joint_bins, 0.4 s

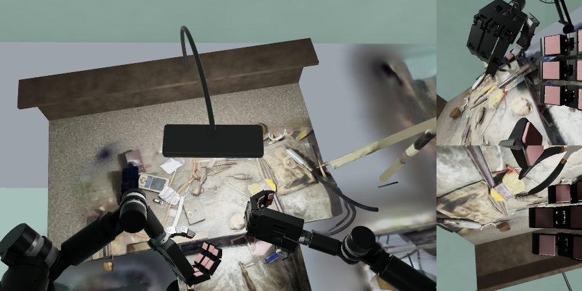R joints 129 -61 -156 -89 -34 -19 22, 417 -132 139, 8 52 -85, 81 46 36, 31, tips -26 91 161, -20 143 170, -40 140 125, -37 160 100. L joints 38 77 147 88 83 97 154, 316 94 152, 31 -5 -95, 45 89 10, 48, tips -23 -99 156, -27 -145 160, -34 -168 137, -34 -185 109. Camera 42 24 1452, 43 1 -90, 1 -100 -1

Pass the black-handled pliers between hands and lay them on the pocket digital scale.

133 122 130 133 106 111 142 65 128 128 128 128 128 128 128 128 128 128 128 128 128 135 131 122 131 125 128 99 128 128 128 128 128 128 128 128 128 128 128 128
